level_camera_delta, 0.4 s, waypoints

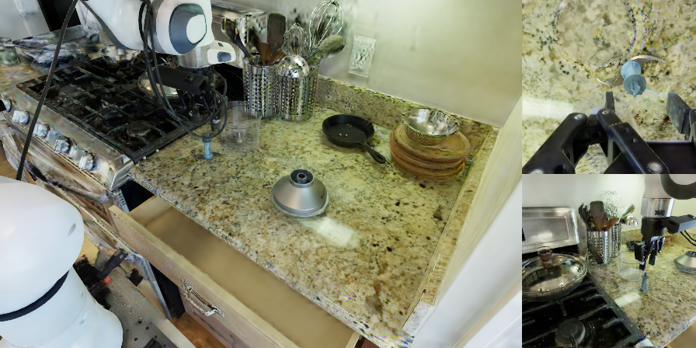R -148 452 728, 0 100 0, -88 0 47, 54. Camera 560, 0 65 76, 100 0 0

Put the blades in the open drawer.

R499550501499494499501
